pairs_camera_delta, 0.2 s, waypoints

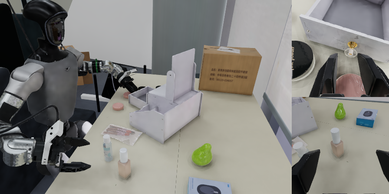R -163 158 593, 91 15 38, 25 53 -81, 80. L -55 -27 1162, 68 71 -19, -49 25 -84, 28. Camera 566, 0 -88 -48

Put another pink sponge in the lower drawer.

L: position x=-16 y=-20 z=-17 rotation rx=+1.7 ry=+2.5 rz=+1.8 grip=-1
